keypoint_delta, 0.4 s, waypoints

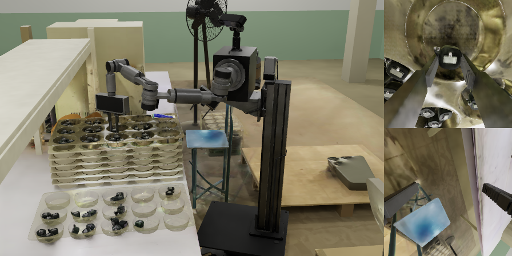R 35 863 2651, -52 84 16, -80 -55 24, 92. L -372 703 1893, 0 100 0, 90 0 -43, 29. Base. Head 59 43. Camera 921, 0 34 94, 100 0 0

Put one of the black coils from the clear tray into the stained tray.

R500500500 L500502500474500512526500487 B500500500 E500500
